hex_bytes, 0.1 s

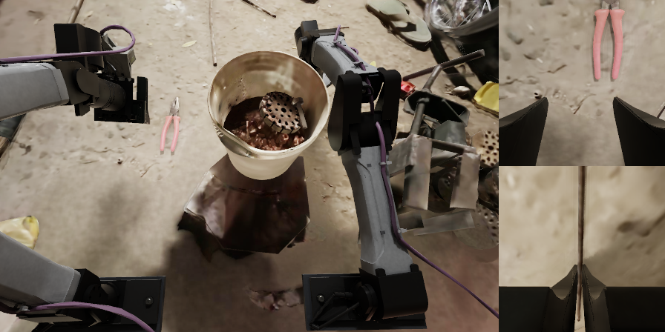R 179 680 467, 26 96 13, 53 -3 -85, 4. L -279 546 329, 3 89 46, 100 0 -7, 66. Camera 696, 1 94 35, 100 -1 0

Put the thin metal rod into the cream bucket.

8378467A9800800800FFF8008008008008008003DB
